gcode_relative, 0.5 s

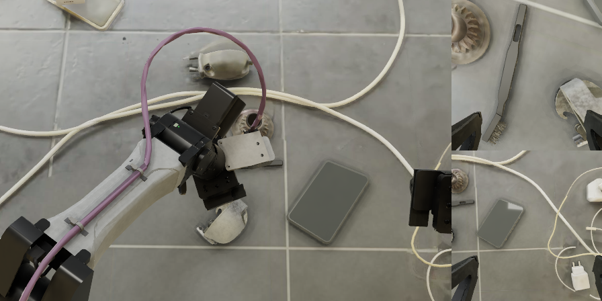R 269 -296 312, 46 -1 -89, 0 -100 1, 90. L 339 -4 91, 10 -29 -95, -94 -35 0, 80. Camera 99 -16 949, 31 1 -95, 5 -100 0

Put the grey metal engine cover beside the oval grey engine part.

T2 G91 G1 X-74.8 Y-2.4 Z-7.1 A3.0 B1.4 C19.1 S89.6
